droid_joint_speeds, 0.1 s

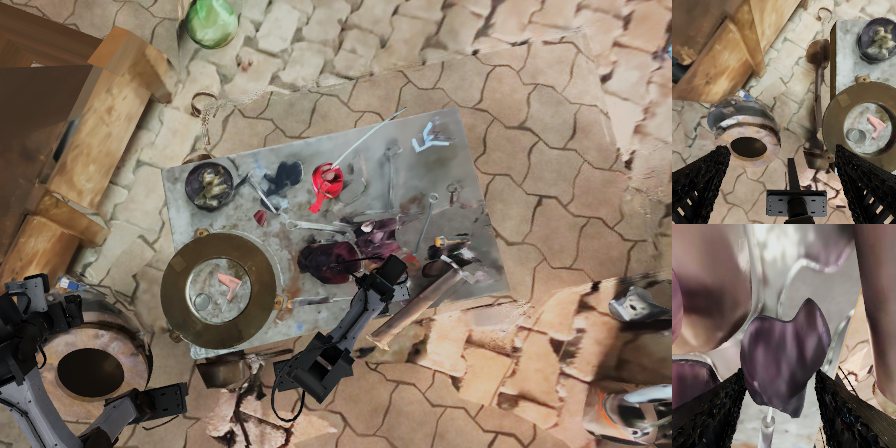R joints -50 91 52 -51 1 38, 159 -424 36, -2 -1 -100, -100 -2 2, 62. L joints 13 78 98 -84 5 11, 277 281 306, 45 2 -89, 1 -100 -2, 94. Camera 117 -317 1457, 18 -4 -98, -21 -98 0

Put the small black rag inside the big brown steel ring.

[0.02, 0.02, 0.01, 0.00, 0.02, 0.02, 0.77, 0.00, 0.00, 0.00, 0.00, 0.00, 0.00, 0.00]
